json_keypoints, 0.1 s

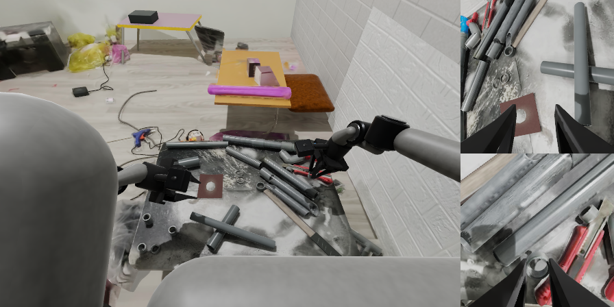R 485 -176 71, -2 31 -95, 99 10 1, 20. L 378 159 142, 15 -73 -66, -88 21 -44, 35. Base. Camera 63 58 611, 68 2 -73, 1 -100 -2
{"right": {"points": [487.6, -213.7, 185.2, 465.1, -178.3, 71.0, 504.8, -174.3, 71.4]}, "left": {"points": [359.7, 247.2, 221.6, 354.1, 164.8, 130.3, 402.2, 153.3, 154.2]}, "base": [0.0, 0.0, 0.000]}

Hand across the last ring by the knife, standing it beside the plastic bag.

{"right": {"points": [478.8, -204.7, 194.9, 462.4, -167.5, 80.6, 497.4, -167.5, 81.0]}, "left": {"points": [358.9, 232.9, 213.3, 355.8, 139.1, 133.5, 404.0, 131.3, 160.1]}, "base": [0.0, 0.1, 0.000]}
